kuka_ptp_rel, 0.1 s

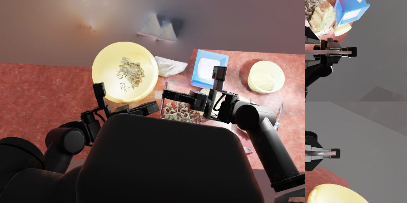R joints -11 -28 30 -89 -68 44 56, 328 8 193, -1 99 17, 44 16 -88, 8. L joints 28 17 -3 -115 58 37 -42, 283 46 176, 46 -88 7, -44 -16 88, 30. Camera 69 9 900, 30 6 -95, 18 -98 0

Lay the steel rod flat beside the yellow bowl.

R: GRIP(0.0)
L: PTP_REL {A1 -0.62, A2 0.87, A3 -1.15, A4 0.33, A5 0.87, A6 -0.93, A7 0.82}
L: GRIP(29.5)
